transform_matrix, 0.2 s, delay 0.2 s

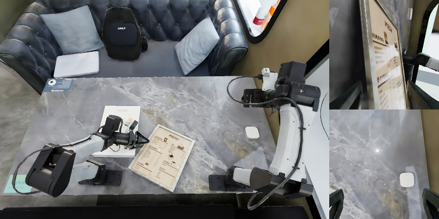R 275 -354 310, 50 1 -86, 0 -100 -1, 98. L 163 107 66, 2 -91 -42, 1 -42 91, 56. Camera -120 -12 900, 50 3 -87, 4 -100 -1
right matrix: 0.865 -0.003 0.502 0.275 -0.008 -1.000 0.007 -0.354 0.502 -0.011 -0.865 0.310; gripper: 0.098
left matrix: 1.000 0.010 0.016 0.163 0.019 -0.422 -0.906 0.107 -0.002 0.907 -0.422 0.066; gripper: 0.056

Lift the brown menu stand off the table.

left matrix: 0.993 0.112 0.026 0.163 0.075 -0.463 -0.883 0.086 -0.087 0.879 -0.468 0.044; gripper: 0.055
